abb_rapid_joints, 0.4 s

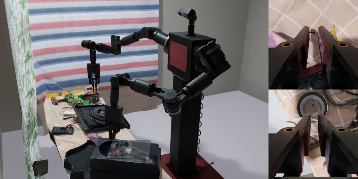R joints -73 39 99 -96 68 110 -40, 492 -443 76, -1 1 -100, 94 -34 -1, 10. L joints 29 70 -45 -69 -59 89 80, 550 241 20, 6 -6 -100, -68 73 -9, 13. Camera 936 1676 867, -32 -88 -34, -94 34 0
T_ROB_R: MoveAbsJ [-73.0,39.2,98.5,-96.1,67.7,110.2,-40.4], vmax, fine, tool0;
T_ROB_R: g_MoveTo 10.4;
T_ROB_L: MoveAbsJ [28.6,69.8,-44.5,-68.6,-59.1,88.9,80.5], vmax, fine, tool0;
T_ROB_L: g_MoveTo 13.4;

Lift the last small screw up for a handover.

T_ROB_R: g_MoveTo 12.3;
T_ROB_L: MoveAbsJ [28.5,69.1,-45.0,-69.8,-59.5,89.9,80.1], vmax, fine, tool0;
T_ROB_L: g_MoveTo 11.7;
